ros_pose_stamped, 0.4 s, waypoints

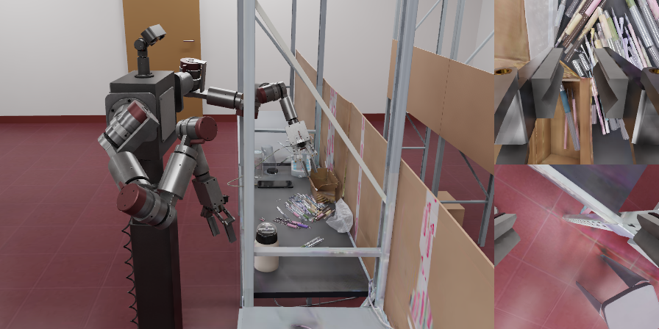R 313 -471 136, 30 -1 -95, 63 -75 21, 82. L 574 93 150, 37 -32 -87, -93 -15 -34, 23. Camera 519 -1775 855, -10 93 -34, 99 11 0
right_pose: {position: {x: 0.3131, y: -0.4708, z: 0.1362}, orientation: {x: 0.924, y: 0.350, z: 0.139, w: 0.060}}
right_gripper: {position: 0.0821}
left_pose: {position: {x: 0.5740, y: 0.0932, z: 0.1505}, orientation: {x: -0.713, y: 0.653, z: -0.253, w: 0.005}}
left_gripper: {position: 0.0232}

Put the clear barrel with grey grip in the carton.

right_pose: {position: {x: 0.3130, y: -0.4709, z: 0.1361}, orientation: {x: 0.924, y: 0.351, z: 0.139, w: 0.060}}
left_pose: {position: {x: 0.4718, y: -0.0044, z: 0.0571}, orientation: {x: -0.831, y: 0.529, z: -0.147, w: -0.094}}
left_gripper: {position: 0.0237}
